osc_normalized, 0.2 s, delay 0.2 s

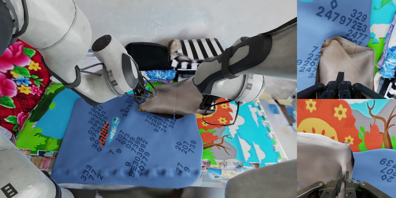R 399 -229 155, 16 15 -98, -99 3 -15, 9. L 456 22 164, 33 -33 -88, 94 12 31, 0. Camera -141 -28 772, 68 4 -74, 6 -100 1

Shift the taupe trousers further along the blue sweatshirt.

[-0.068, -0.002, -0.102, -0.003, 0.025, -0.001, 0.99, -0.063, -0.001, -0.102, 0.006, 0.023, -0.013, 1.00]
